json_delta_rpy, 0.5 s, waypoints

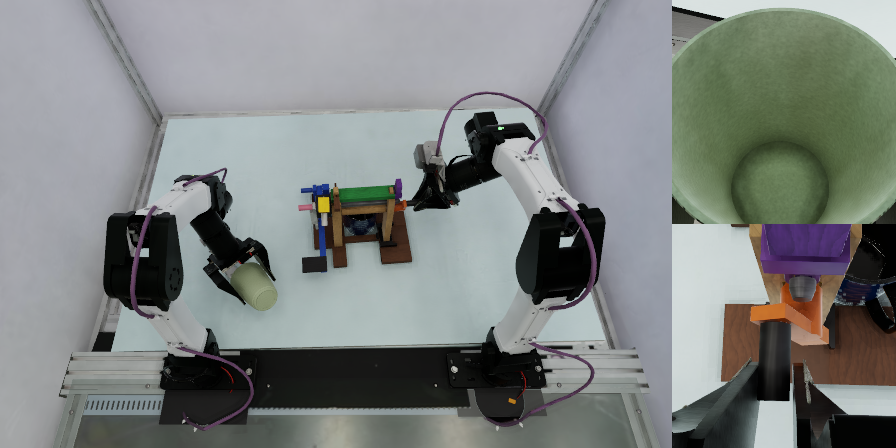R 317 -148 179, -6 86 -51, 100 7 0, 13. L 161 205 98, -45 -41 -79, 66 -75 1, 73. Camera -185 7 961, 50 2 -87, 0 -100 -3

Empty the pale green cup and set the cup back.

{"right": {"position": {"x": 0.0, "y": -0.1, "z": -0.2}, "grip": 0.00}, "left": {"position": {"x": -8.4, "y": -42.2, "z": 66.9}, "rotation": {"roll": 11.5, "pitch": -10.1, "yaw": -14.6}, "grip": 0.58}}
